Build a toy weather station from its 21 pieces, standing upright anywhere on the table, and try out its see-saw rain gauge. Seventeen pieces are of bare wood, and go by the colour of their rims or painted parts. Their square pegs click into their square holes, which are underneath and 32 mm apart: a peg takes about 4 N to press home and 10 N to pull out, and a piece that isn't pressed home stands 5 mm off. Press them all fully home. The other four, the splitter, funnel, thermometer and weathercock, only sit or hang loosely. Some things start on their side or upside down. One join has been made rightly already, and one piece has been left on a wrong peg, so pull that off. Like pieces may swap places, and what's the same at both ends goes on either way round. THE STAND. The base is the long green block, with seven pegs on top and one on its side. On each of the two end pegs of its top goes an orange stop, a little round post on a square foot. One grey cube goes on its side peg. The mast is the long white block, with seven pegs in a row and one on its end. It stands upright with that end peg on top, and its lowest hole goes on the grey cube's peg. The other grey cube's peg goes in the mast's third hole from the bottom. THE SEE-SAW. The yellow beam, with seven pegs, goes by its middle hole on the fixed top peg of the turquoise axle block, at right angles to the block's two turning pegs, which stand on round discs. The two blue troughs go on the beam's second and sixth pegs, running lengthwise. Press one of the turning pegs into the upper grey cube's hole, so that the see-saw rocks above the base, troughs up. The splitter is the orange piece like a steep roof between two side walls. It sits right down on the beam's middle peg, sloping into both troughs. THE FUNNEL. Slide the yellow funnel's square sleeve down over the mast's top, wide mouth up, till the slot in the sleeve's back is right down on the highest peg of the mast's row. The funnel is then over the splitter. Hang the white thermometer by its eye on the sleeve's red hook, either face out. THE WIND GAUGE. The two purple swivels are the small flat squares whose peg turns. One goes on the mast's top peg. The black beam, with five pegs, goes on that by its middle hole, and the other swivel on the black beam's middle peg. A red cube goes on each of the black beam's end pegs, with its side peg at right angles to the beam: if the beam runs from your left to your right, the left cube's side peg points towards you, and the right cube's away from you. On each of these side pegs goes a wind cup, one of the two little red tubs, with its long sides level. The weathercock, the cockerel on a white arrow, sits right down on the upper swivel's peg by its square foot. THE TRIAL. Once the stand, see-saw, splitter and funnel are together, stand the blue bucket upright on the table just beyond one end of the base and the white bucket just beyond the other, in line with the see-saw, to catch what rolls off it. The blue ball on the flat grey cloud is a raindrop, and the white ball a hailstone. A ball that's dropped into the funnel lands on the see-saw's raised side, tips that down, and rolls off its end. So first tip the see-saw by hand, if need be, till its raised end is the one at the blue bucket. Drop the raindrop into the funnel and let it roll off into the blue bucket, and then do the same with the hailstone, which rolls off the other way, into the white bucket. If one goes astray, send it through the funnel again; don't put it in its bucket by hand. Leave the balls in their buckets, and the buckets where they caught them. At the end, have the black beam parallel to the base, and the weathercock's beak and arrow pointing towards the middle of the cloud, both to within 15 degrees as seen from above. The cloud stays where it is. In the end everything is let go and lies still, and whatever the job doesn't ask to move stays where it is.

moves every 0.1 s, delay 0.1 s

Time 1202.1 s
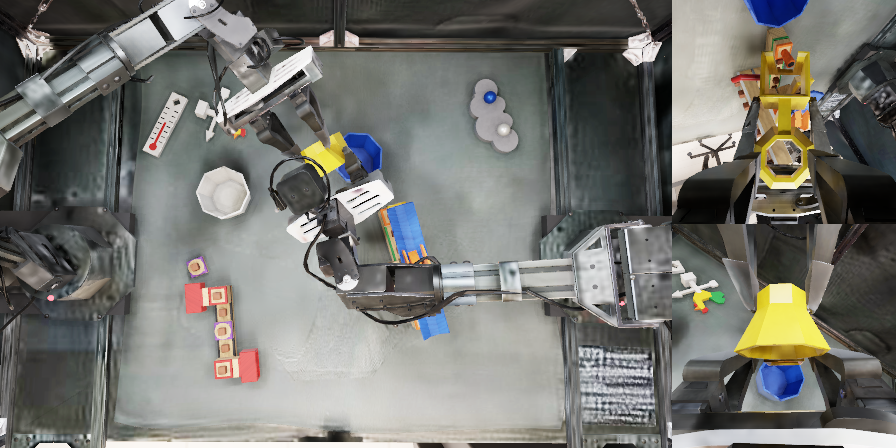C584 R500668292488553584416540463044 L495657290556563447417541462033

R501504500
R501504499
R501504499 L500498499
R501504499 L500498499
R501504499
R501504499
R501504499
R501504499
R501504499
R501503499
R501504499
R501504499 L501499499500500500526
R501504499 L500499500500500500526
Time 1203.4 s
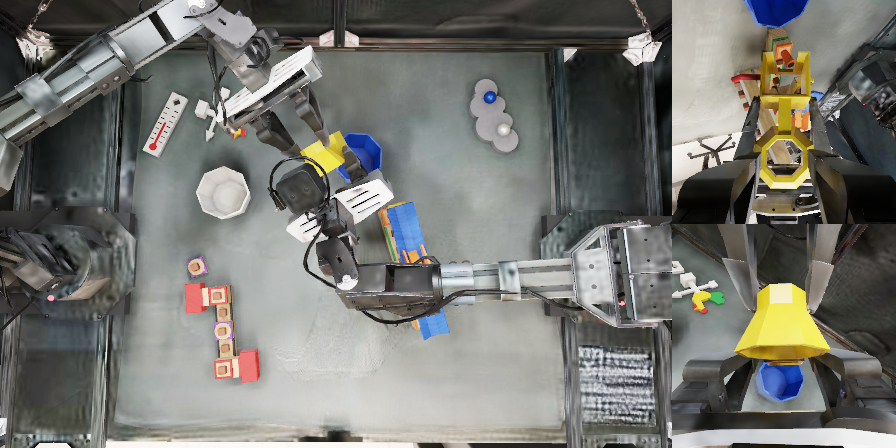C584 R500669293488553584416540463044 L495657291556563447417541462033

L500502501501500500518
R498492500 L499504502
R498492500 L499503502
R498493500 L499503502
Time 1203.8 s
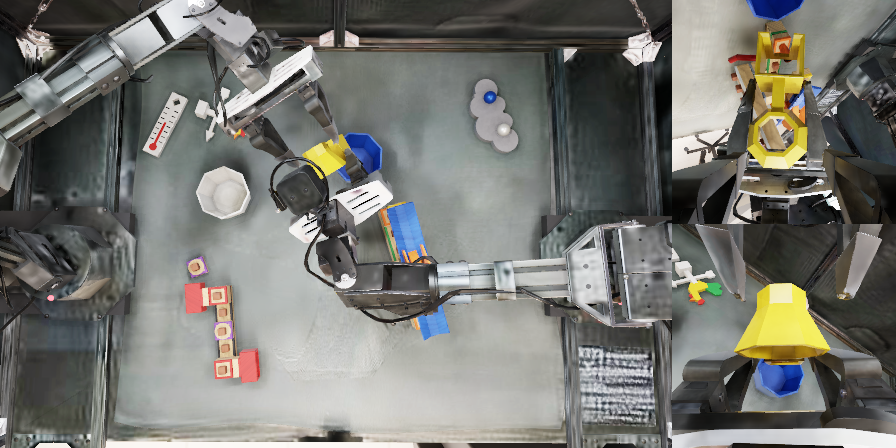C584 R501672292490554583417542463044 L496656290557562446418541460058

R498493500 L499503501
R498493499 L496495503
R499494499 L492488505502501499500
R499495499 L488485510
